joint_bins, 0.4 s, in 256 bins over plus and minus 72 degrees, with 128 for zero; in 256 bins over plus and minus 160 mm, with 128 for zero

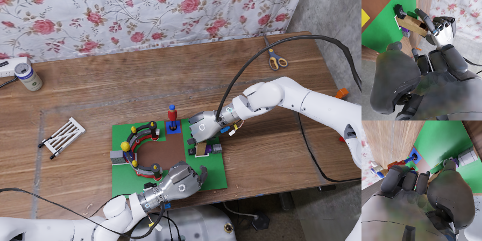R joints 27 -51 -106 -85 -72 44 -30, 507 -104 89, 39 -1 -92, -7 -100 -2, 51, tips -73 -135 226, -70 -198 229, -24 -140 128, -9 -151 127, 10 -155 115. L joints -12 53 134 -119 78 40 29, 378 -57 118, 67 -34 -66, 25 -74 63, 33, tips -68 152 208, -68 195 209, -31 151 116, -11 156 108, 6 158 101. Camera 112 38 1037, 45 -8 -89, -17 -98 0

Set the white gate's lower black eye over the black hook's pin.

129 127 128 127 129 129 129 146 128 128 128 128 128 128 128 128 128 128 128 128 128 128 128 128 128 128 128 128 128 128 85 128 128 128 128 128 128 128 128 128 128 128 128 128 128 128
